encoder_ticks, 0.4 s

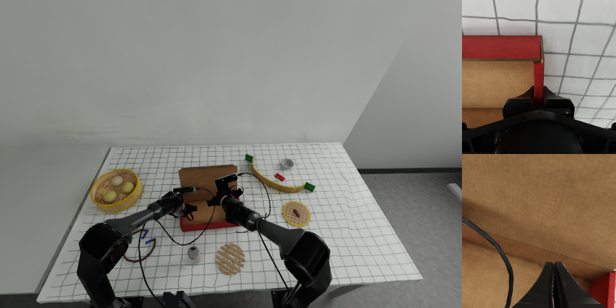R joints 41 95 -63 -57 25 67, 386 -53 158, 74 20 -64, 33 -94 9, 0. L joints -33 106 -67 15 40 -46, 356 126 37, 29 1 -96, -7 100 -1, 8. Camera -94 -61 910, 68 -4 -73, -4 -100 2
2520,3129,1335,1398,2335,2816,0,1673,3260,1288,2214,2507,1530,8

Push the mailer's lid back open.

2456,3239,1201,1360,2211,2832,0,1673,3266,1289,2218,2514,1527,0
